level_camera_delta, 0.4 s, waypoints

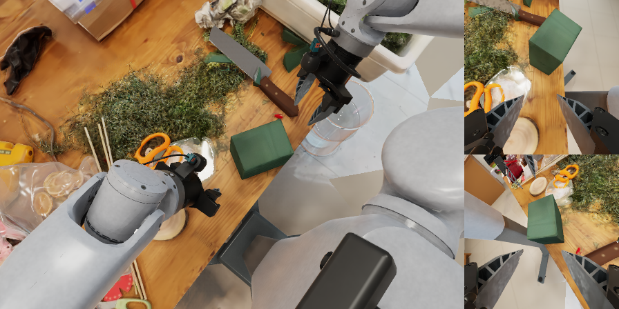R 155 597 239, -37 79 -49, -27 41 87, 63. L -54 634 87, 33 91 25, 79 -13 -60, 56. Camera 765, 1 97 23, 100 -1 0

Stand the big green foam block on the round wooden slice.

R499505491498499500495 L511496520506521501497
